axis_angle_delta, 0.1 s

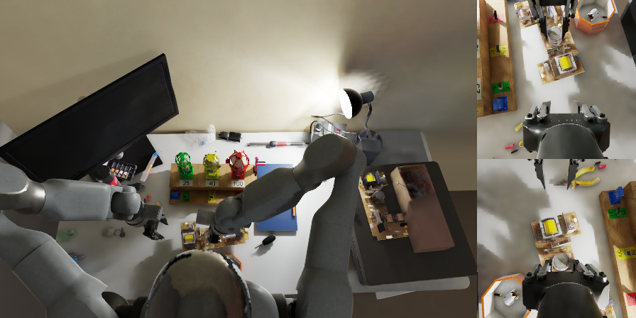R 298 32 53, 7 27 -96, 99 -15 3, 35. L 311 189 70, -2 -26 -97, -98 18 -3, 47. Camera -20 -39 1305, 44 -3 -90, -2 -100 2

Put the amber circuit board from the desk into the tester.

right position: 1.3 -3.0 2.8; rotation: -0.01 -0.08 1.00 7.0; gripper: 0.0
left position: 0.0 0.0 0.0; rotation: 0.69 -0.04 0.72 0.1
